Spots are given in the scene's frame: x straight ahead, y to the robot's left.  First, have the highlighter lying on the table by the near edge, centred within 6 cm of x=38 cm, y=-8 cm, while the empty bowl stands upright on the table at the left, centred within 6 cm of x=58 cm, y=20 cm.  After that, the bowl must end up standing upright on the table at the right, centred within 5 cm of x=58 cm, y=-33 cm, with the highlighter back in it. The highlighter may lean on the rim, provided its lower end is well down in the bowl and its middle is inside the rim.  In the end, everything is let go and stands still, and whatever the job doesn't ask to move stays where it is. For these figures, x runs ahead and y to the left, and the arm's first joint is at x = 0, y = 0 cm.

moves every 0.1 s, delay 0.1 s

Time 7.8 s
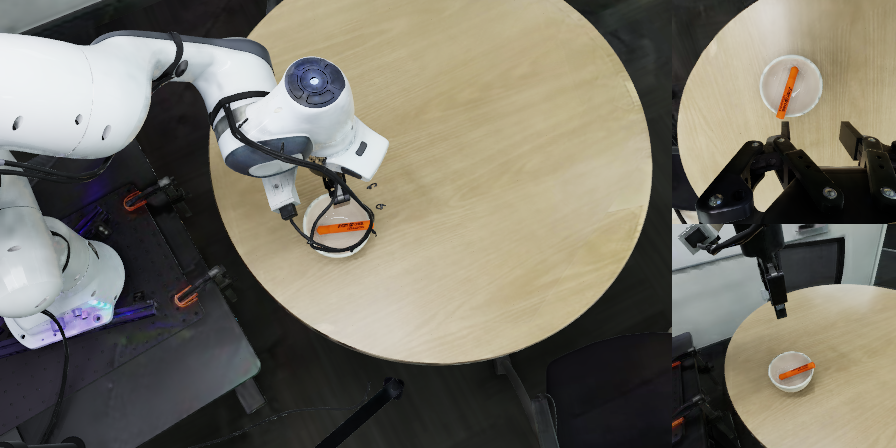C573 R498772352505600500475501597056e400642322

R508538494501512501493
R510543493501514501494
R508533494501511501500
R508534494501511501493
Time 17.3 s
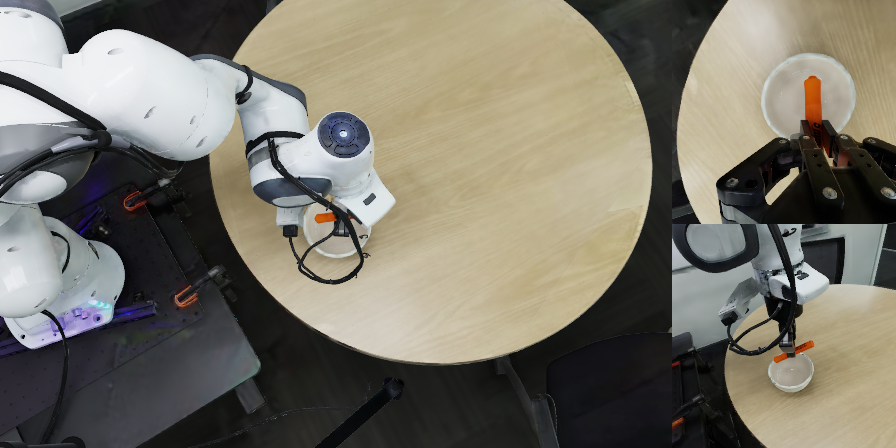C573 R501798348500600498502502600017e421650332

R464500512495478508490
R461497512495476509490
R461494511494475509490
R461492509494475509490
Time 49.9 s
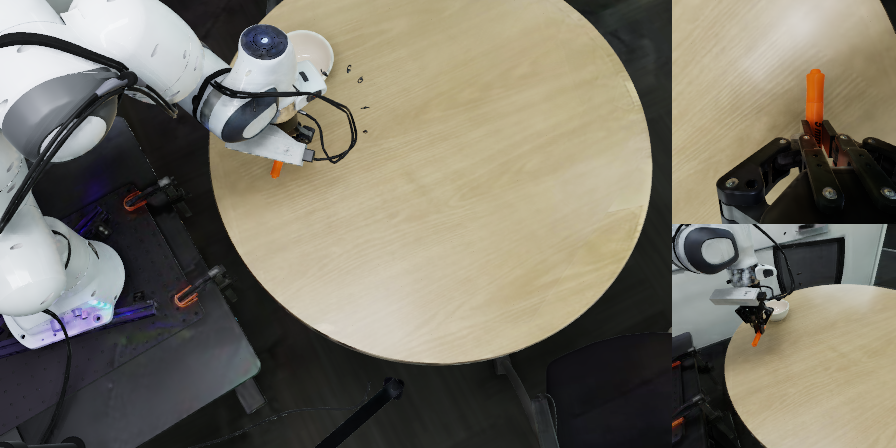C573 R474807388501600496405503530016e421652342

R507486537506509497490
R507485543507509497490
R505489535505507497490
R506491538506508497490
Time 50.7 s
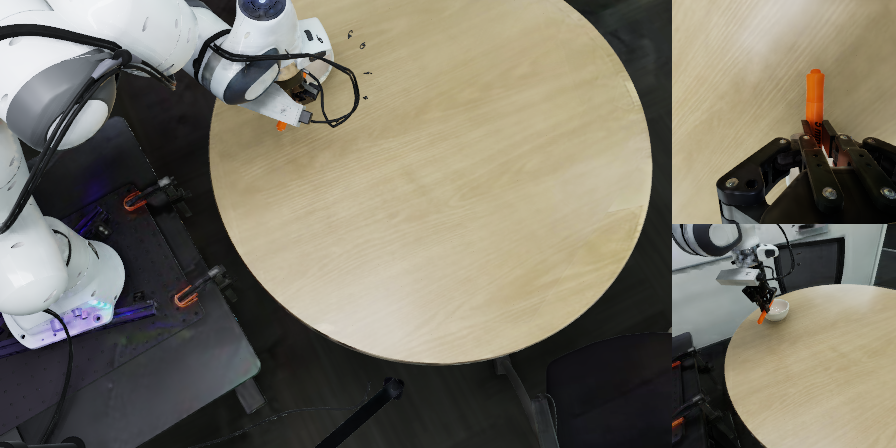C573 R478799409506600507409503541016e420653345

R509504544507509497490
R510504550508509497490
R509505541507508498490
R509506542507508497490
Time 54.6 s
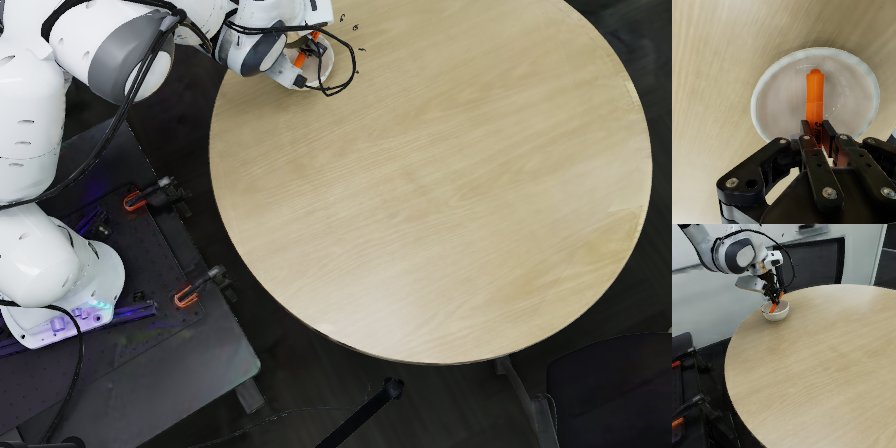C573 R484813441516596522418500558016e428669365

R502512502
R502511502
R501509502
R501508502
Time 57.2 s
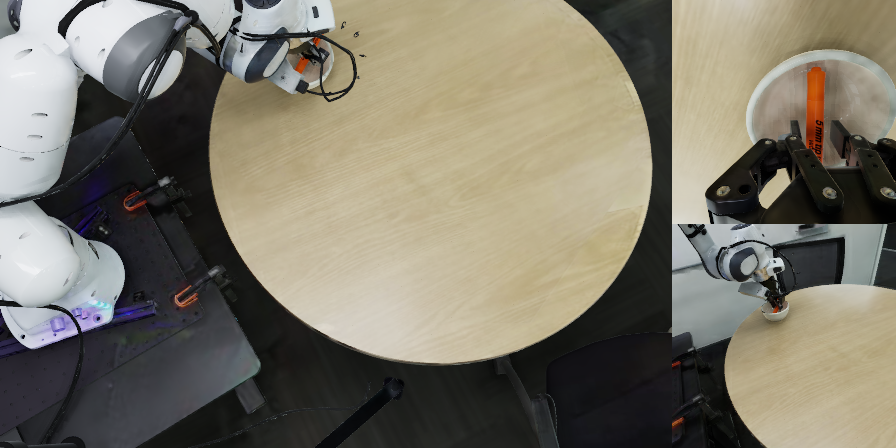C573 R485818441516596521419501558037e428672368

R478454496481501500500
R466459506480502500500
R459469514480502500500
R460483515483502500500
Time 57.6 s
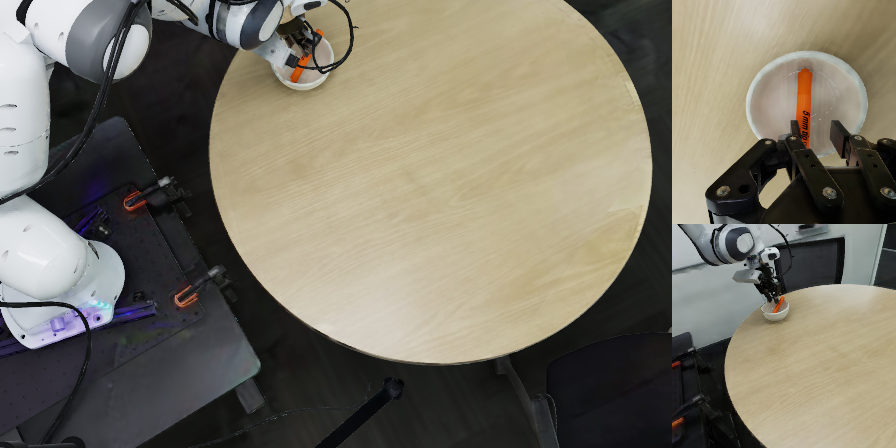C573 R478808443516599503419511558037e419668370

R469507512486502500500
R478525508488501500500
R492536502491501500500
R501541498494501500500
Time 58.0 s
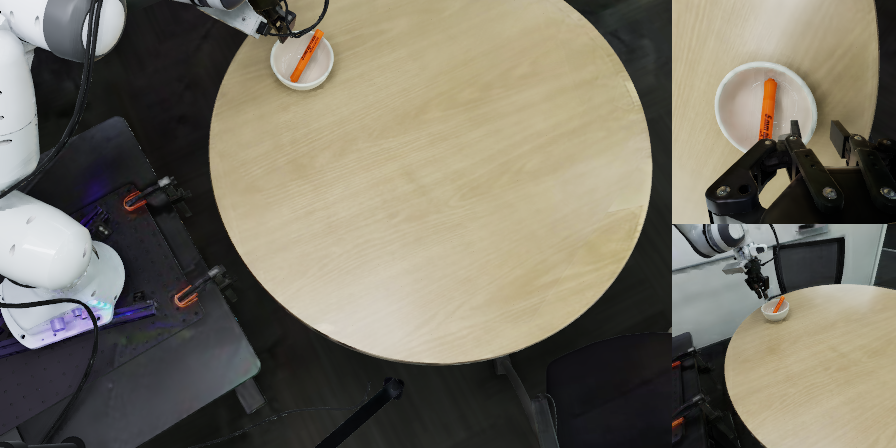C573 R468810447516598492420518557037e413669375

R505532497496501500500
R506522499
R503511502
R501505504
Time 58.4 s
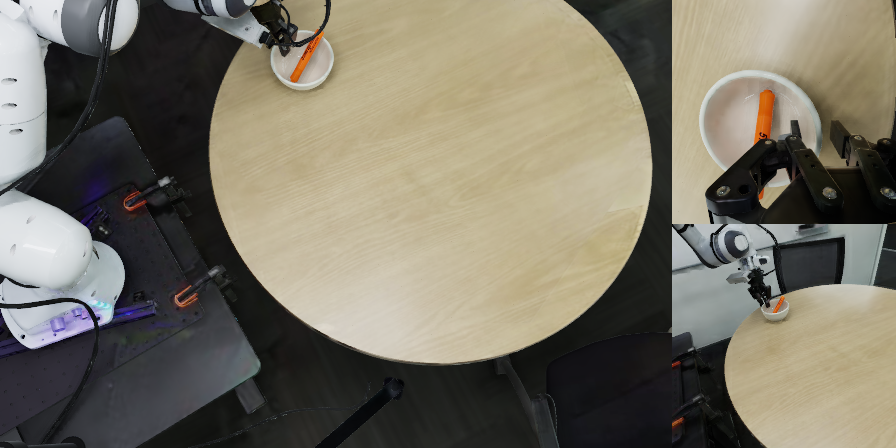C573 R470819446516598488420520557037e415675379

R500502503
R499502502
R499502502500499500462
R498502502500499500462
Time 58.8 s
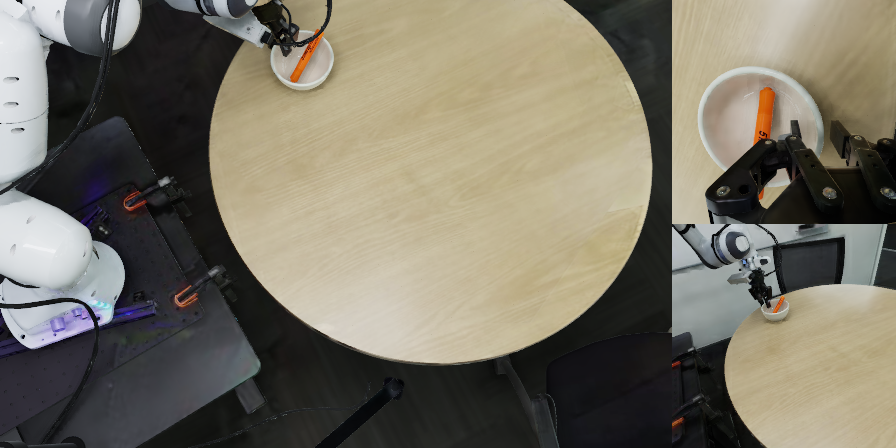C573 R470819446516598488420520557033e415675380

R498502502500499500466
R498502501500500500477
R498502501500500500486
R498501501500500500493
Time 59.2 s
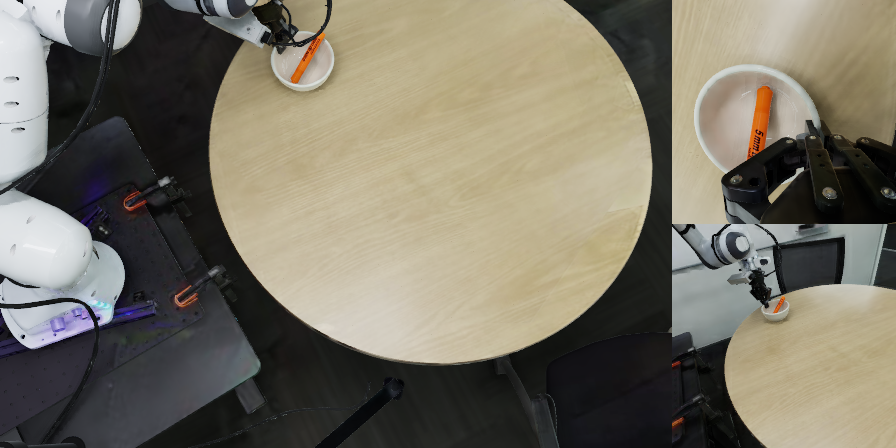C573 R470819446516598488420520557007e415675380

R498501501500500500493
R498501501500500500493
R499501501
hold
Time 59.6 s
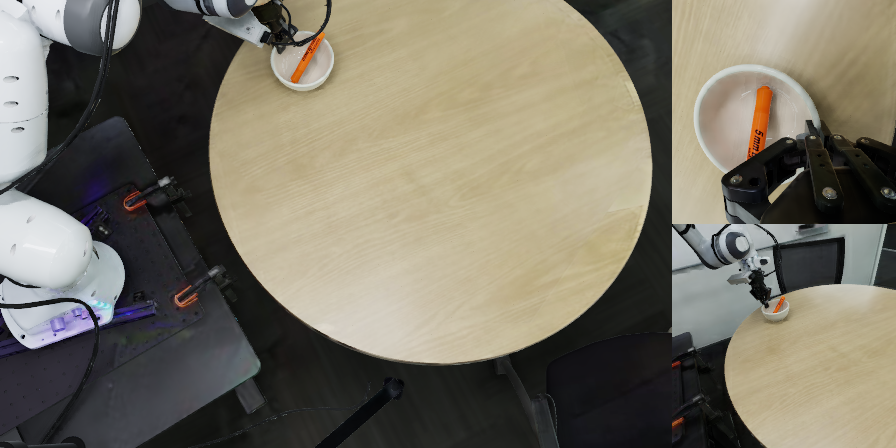C573 R470819446517598488420521557007e415675380

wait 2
R499491500
R499481500
R499471500
R500461499
R500464497
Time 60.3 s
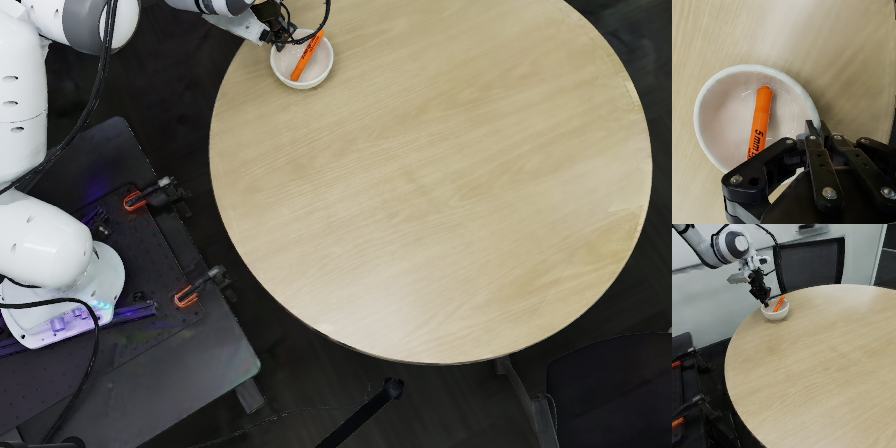C573 R470817448517598489420520557007e414675380

R499469494
R498478492
R497484491
R496486490
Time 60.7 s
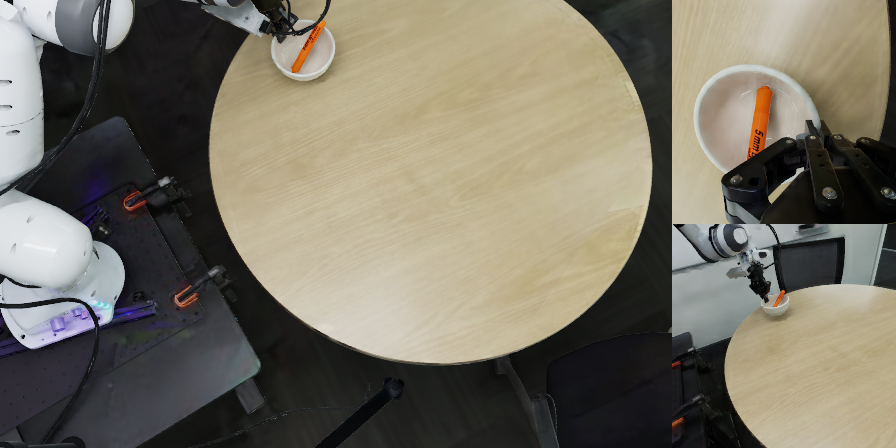C573 R471813449518598490421520557007e414673378

R496486490
R497487492
R497489493
R497493495
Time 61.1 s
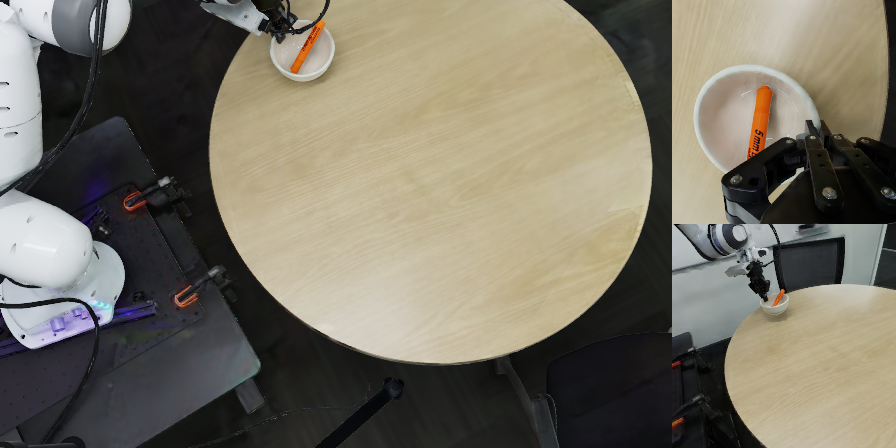C573 R470810447517598488421521558007e413671377

R498497497
hold
R500503501
R501503502
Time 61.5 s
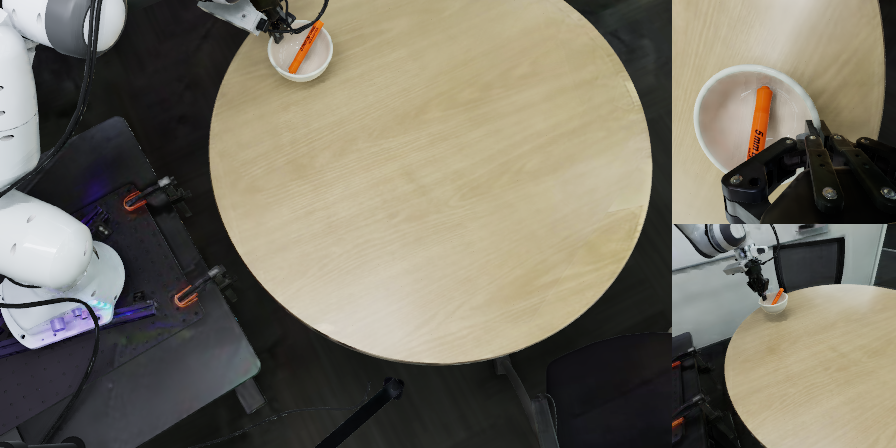C573 R469809446516598488420521557007e413669376

R501502503
R502502503
R502502503
R502502503
R502502503
R502502503
R502502503
R502502503
R502502503
R502502503
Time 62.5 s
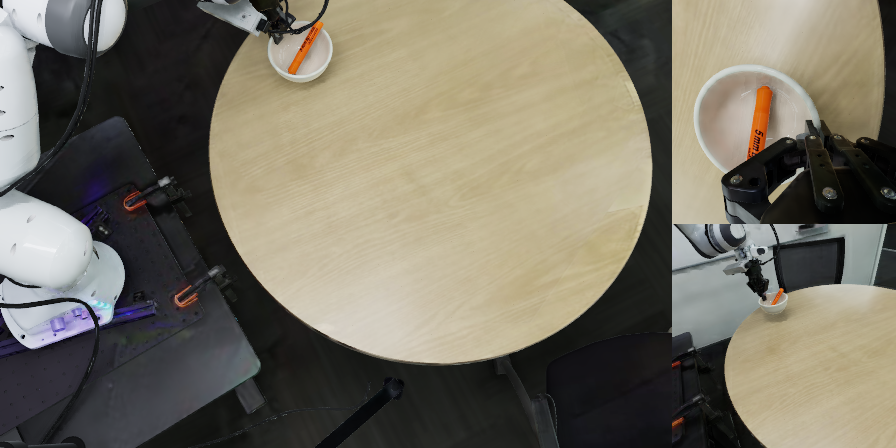C573 R469809446516598488420520557007e413669376

R501501502
hold
hold
hold
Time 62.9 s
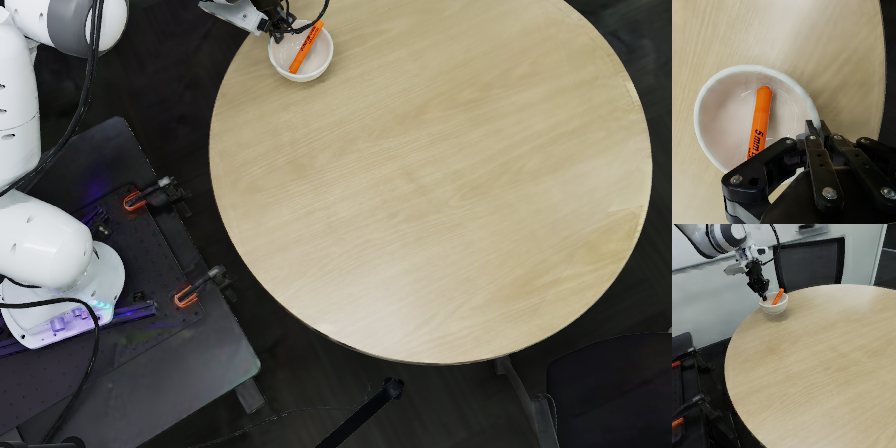C573 R470810446516598488420520557007e413670376

hold
R506500490
R512500481
R519500469
R523500459
R522498454
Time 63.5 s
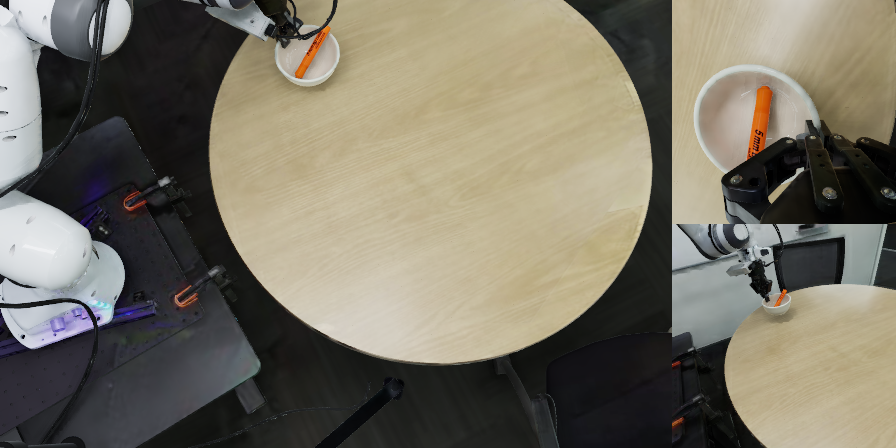C573 R475811442516598488421520557007e415670375

R520495451
R518492451
R517490450
R510490462
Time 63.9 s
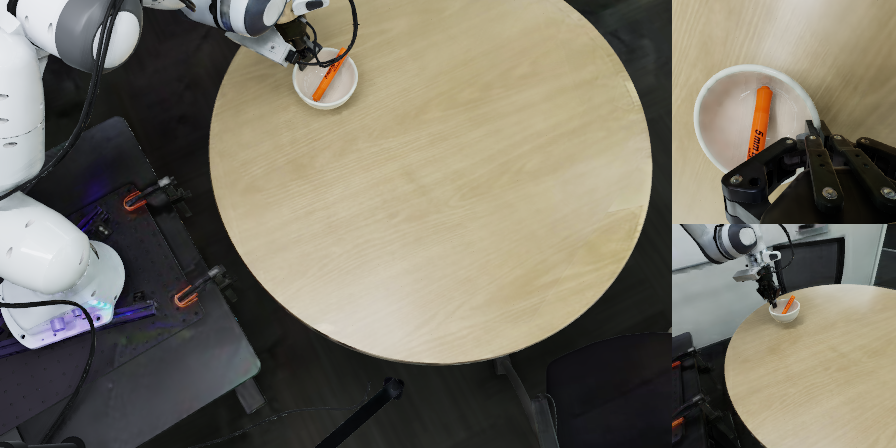C573 R484812429516598488421520558007e419668371

R510490462
R511491461
R515492456
R510492464
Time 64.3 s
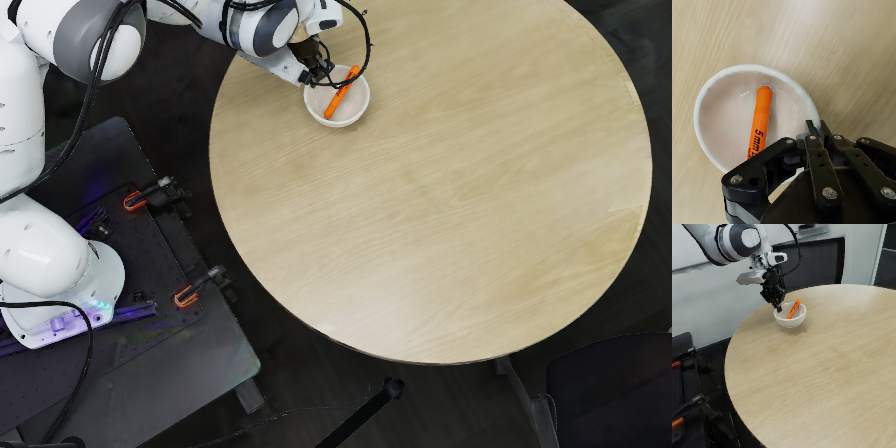C573 R489812419515598488421520558007e421666367

R512492462
R512491461
R515491457
R510491465
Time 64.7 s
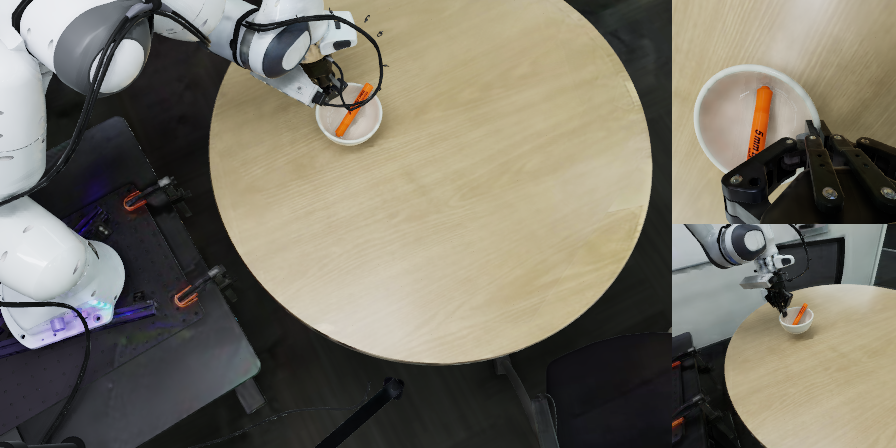C573 R495812409515598488421520558007e424665364

R511491464
R512491463
R515492458
R510492466
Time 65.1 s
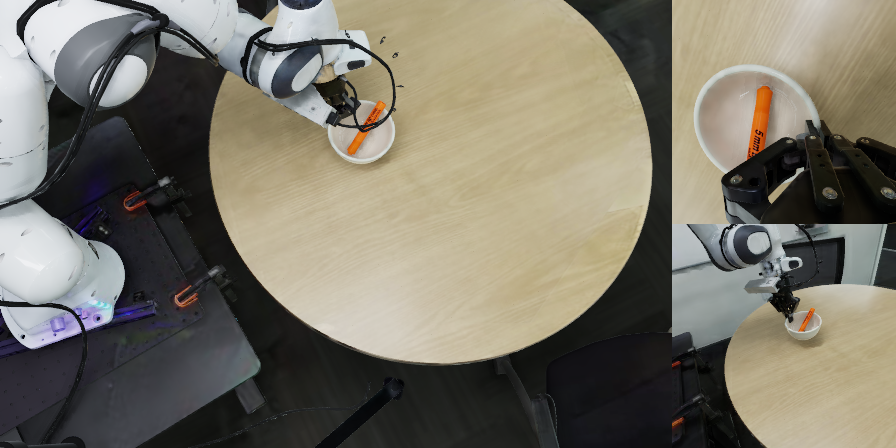C573 R502812400515598488421520558007e426664360

R511492465
R512492464
R515492460
R510492467
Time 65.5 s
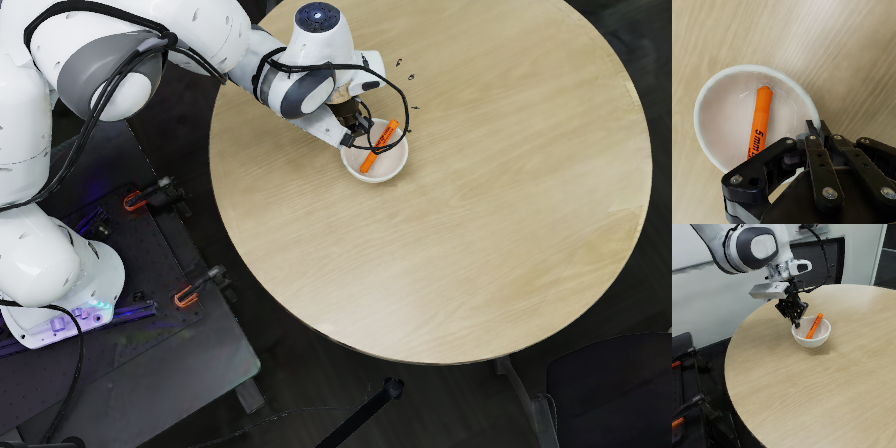C573 R508812390515598488421520558007e429664357

R511492466
R511492465
R514492461
R509492469
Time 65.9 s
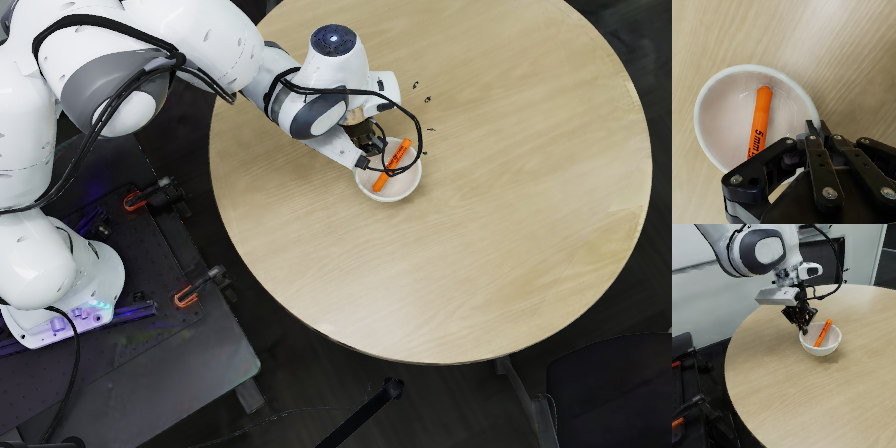C573 R514812380516598487421520558007e432664353

R510492467
R511492467
R515493463
R510493472
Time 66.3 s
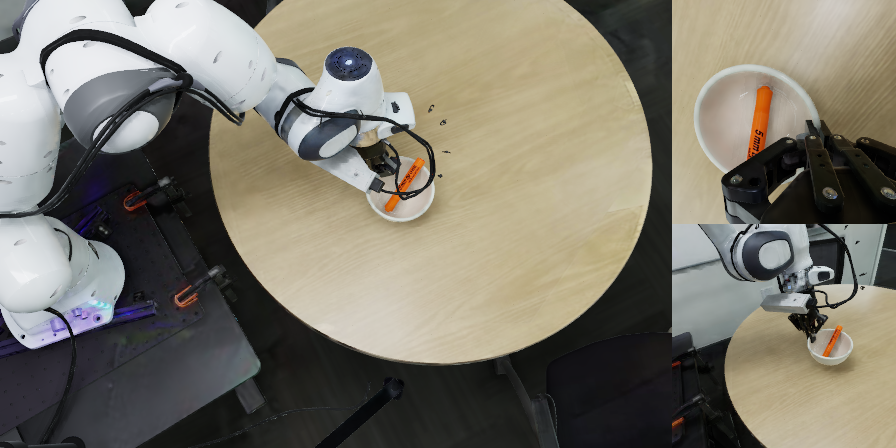C573 R519811369516598487421520558007e435664349

R512493471
R514493471
R518494468
R514494477
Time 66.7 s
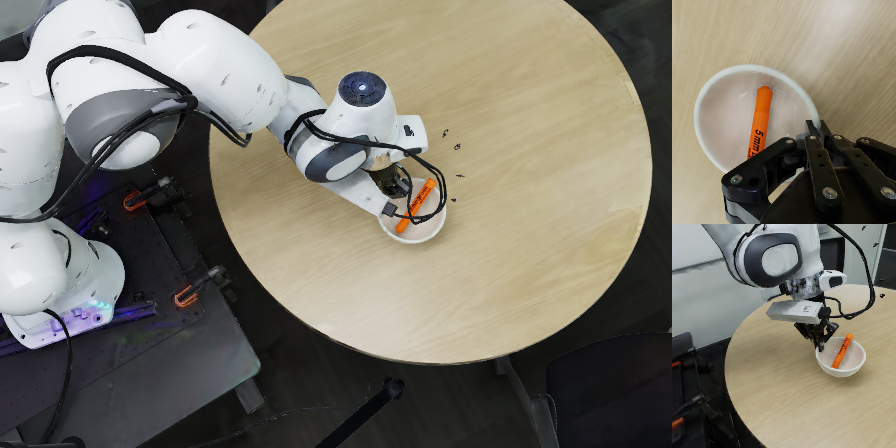C573 R524811358516598487421521557007e437664344

R517495476
R518497475
R522498470
R517499478
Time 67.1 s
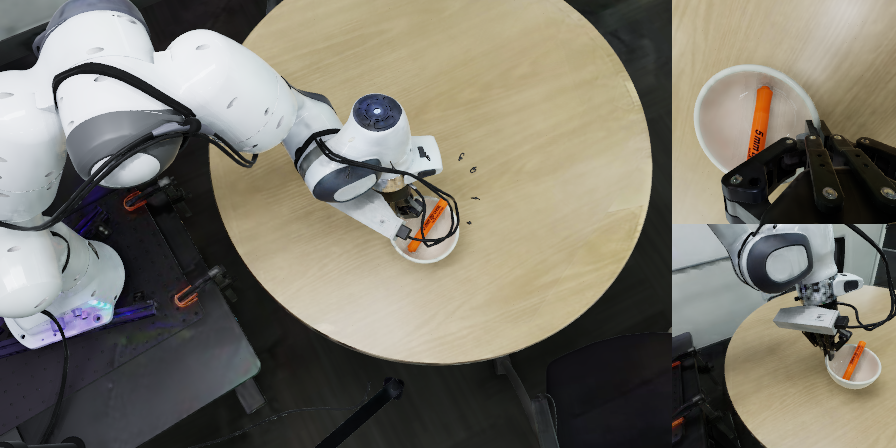C573 R529809349516598487421521557007e440665340

R519502476
R519504476
R520504476
R518504479
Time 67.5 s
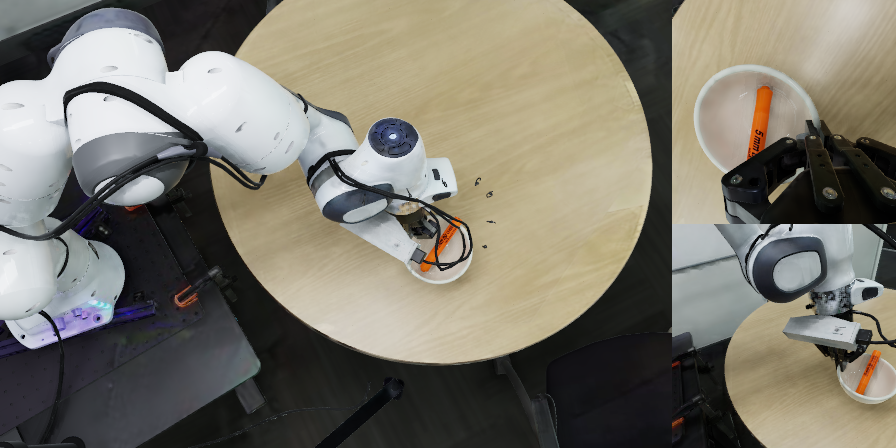C573 R535810340516598487421521557007e443666336

R514509485
R509514493
R506516498
R505516501
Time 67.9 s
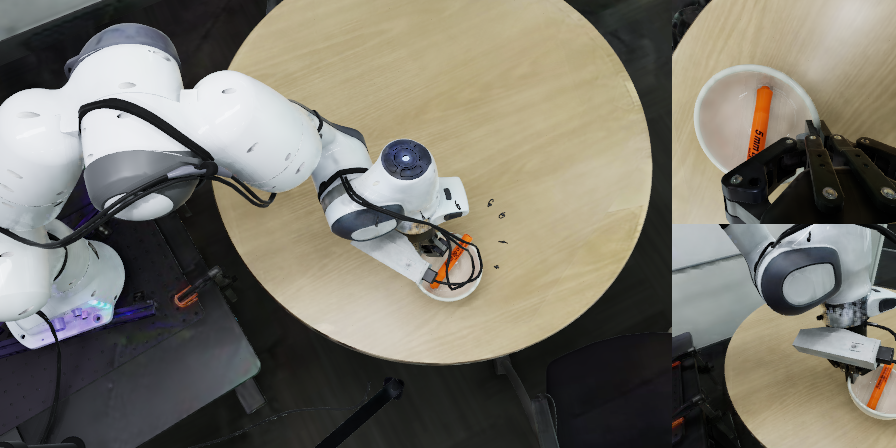C573 R538813334516598487421520557007e446669333

R505513501
R505510501
R505509502
R504508503
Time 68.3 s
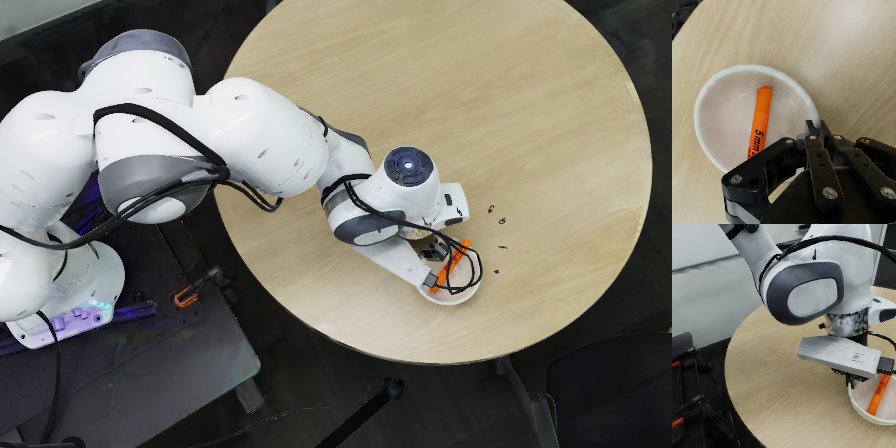C573 R539817333515598487420520557007e448672334

R503509504
R503508504
R502505504
R502502504
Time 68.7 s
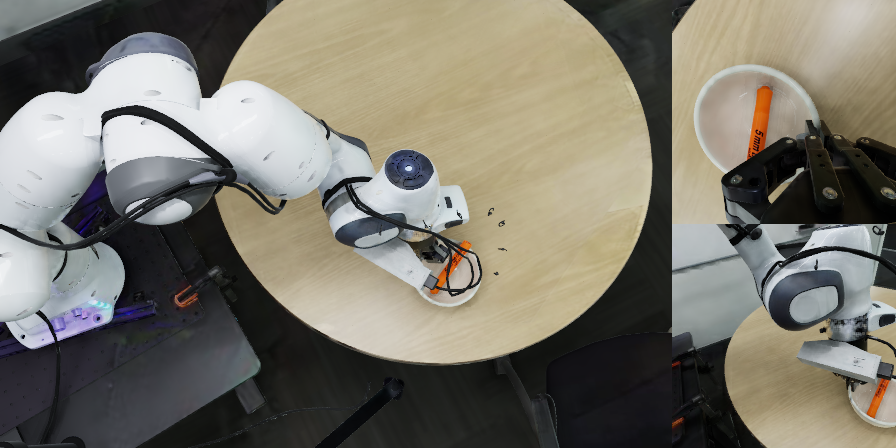C573 R539819333515598487420520557007e449673334

R502501504
R501501504
R501501504
R501501503
R500501502
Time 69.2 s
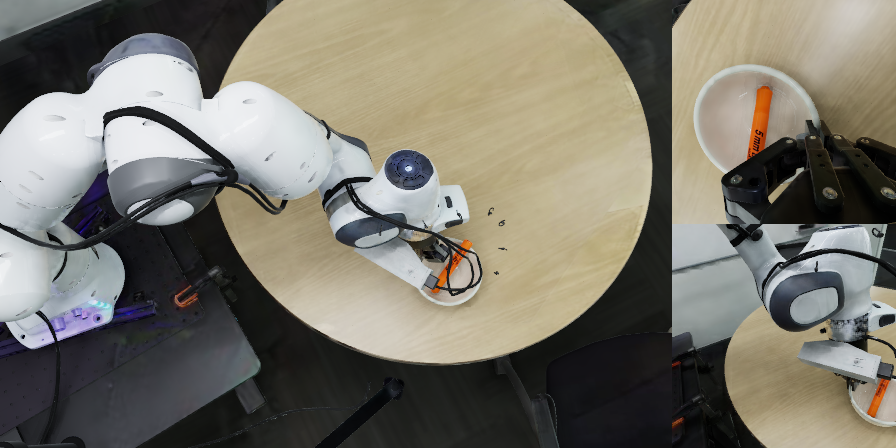C573 R539819334516598488420520557007e450673334

hold
hold
hold
R499500500500500501531
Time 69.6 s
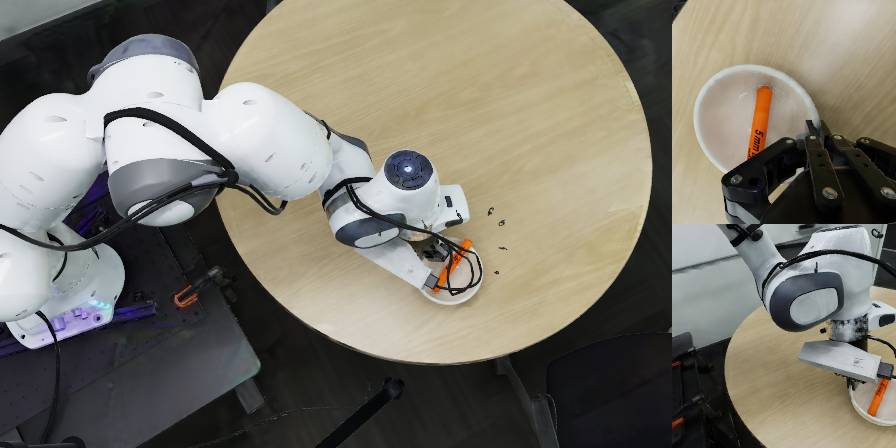C573 R540819334516598488420520557007e450673333

R499500500500500501531
R497489501500500501529
R494478502500500501519
R490458504500500501509
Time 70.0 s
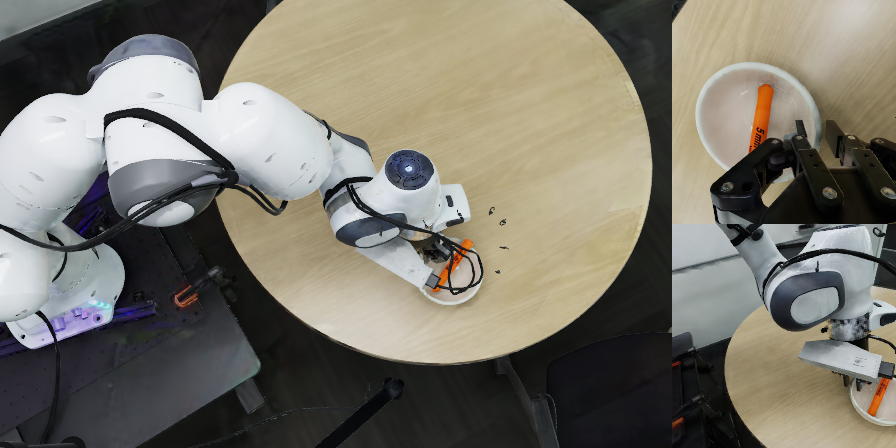C573 R541818335517598488420521557037e448672333

R485440505
R479437505
R474441504499500503500
R474460502499500503500
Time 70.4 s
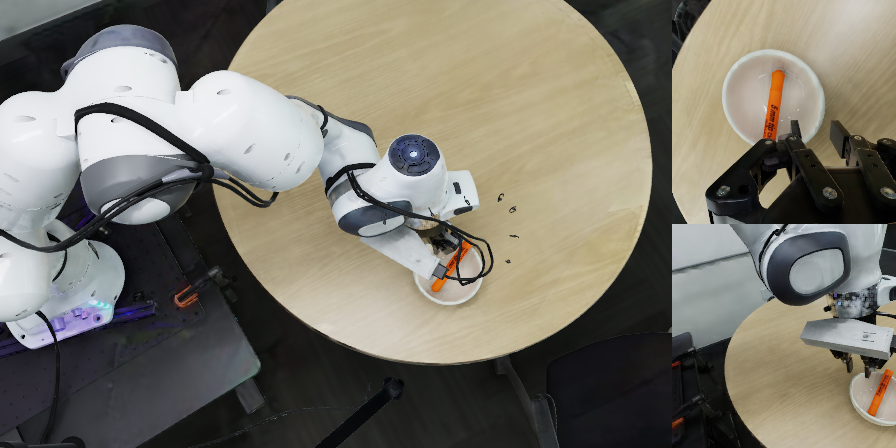C573 R542802337519598489421522557037e443666332

R475479500499500503500
R478492498499500503500
R481499497499500504500
R484500497499500503500
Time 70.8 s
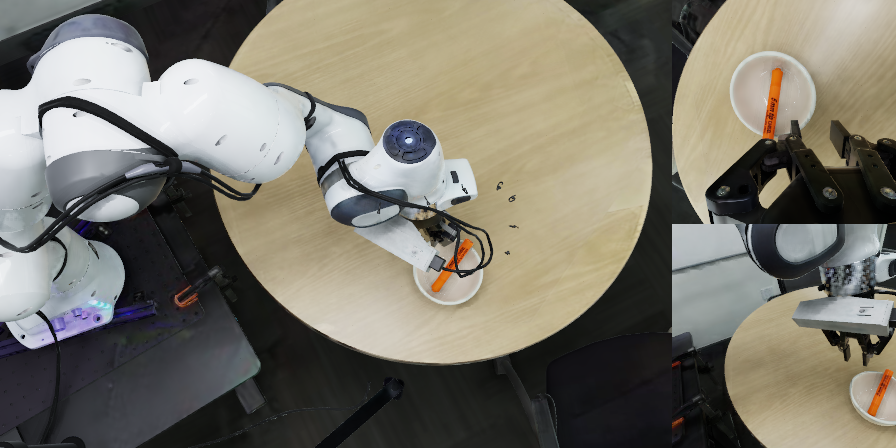C573 R539797337518598490420521557037e438661331

R486498498499501503500
R488497498
R492496499
R495496500
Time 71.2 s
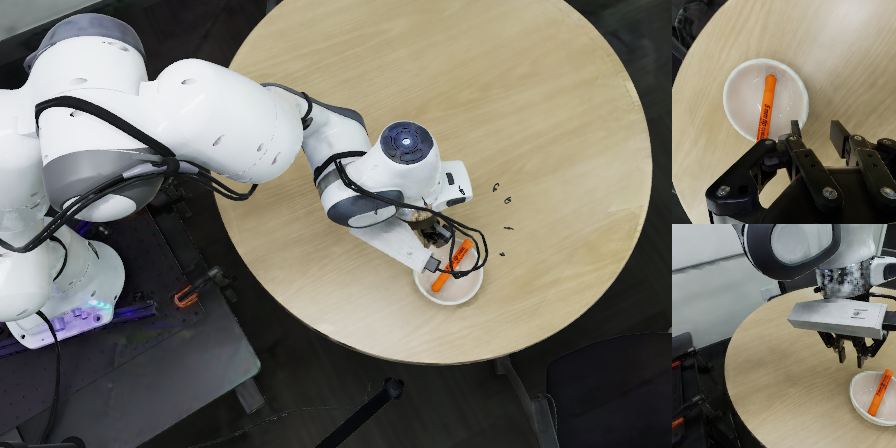C573 R536798337516598489420519557037e437660331

R498498499
hold
R501501498
R502501498
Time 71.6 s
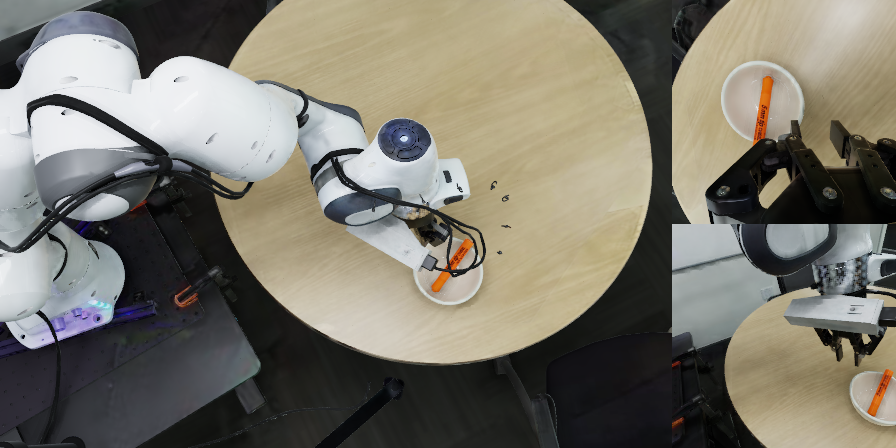C573 R535797337516598489420519557037e436659331

R502501499
R502501500
R502501501
R502501501
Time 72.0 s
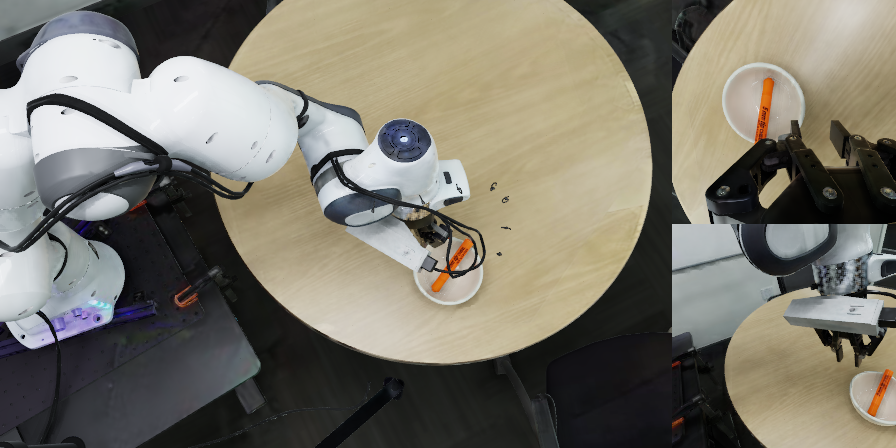C573 R535797337516598489420519557037e436659331

R502501500
R502501500
R502501500
R502501500
R502501500
R502501500
R502501500
R502501500
R502501500
R502501500
R502501500
R502501500
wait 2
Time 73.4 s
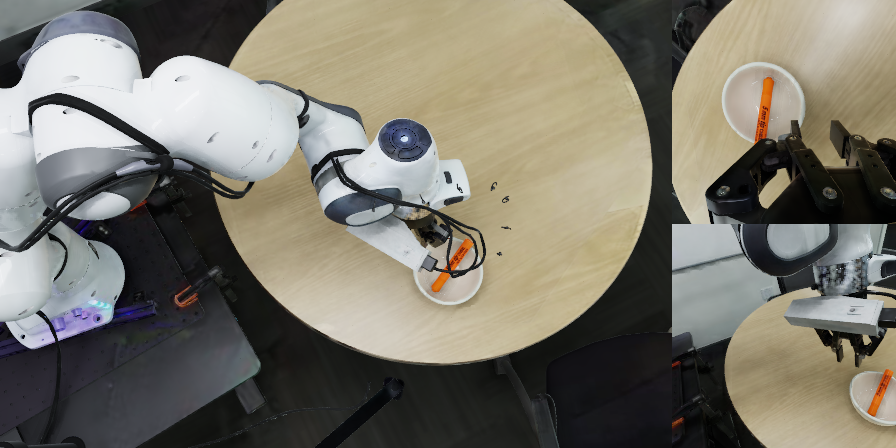C573 R536797337516598489420519557037e437659331

hold
hold
hold
hold
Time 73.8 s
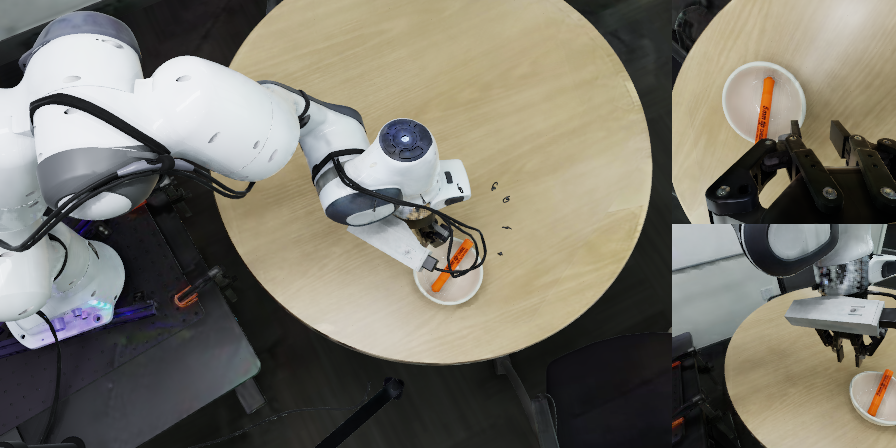C573 R536797337516598489420519557037e437660331

done
